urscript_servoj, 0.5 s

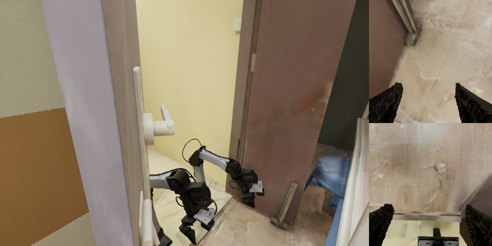R joints 15 77 99 -85 7 12, 268 -156 424, 45 1 -89, 1 -100 0, 94. L joints 6 76 69 -52 -14 -12, 324 288 314, 47 29 -84, 39 -91 -10, 70. Camera 581 -607 1107, -63 70 -34, 74 67 0
servoj([0.2550, 1.3434, 1.7249, -1.4893, 0.1172, 0.2161]) # right
rq_move(0) # right
servoj([0.1128, 1.3328, 1.2012, -0.9008, -0.2372, -0.2071]) # left
rq_move(66) # left

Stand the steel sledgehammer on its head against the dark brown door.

servoj([0.1269, 1.2917, 1.1686, -0.8952, -0.2033, -0.2367]) # left
rq_move(64) # left
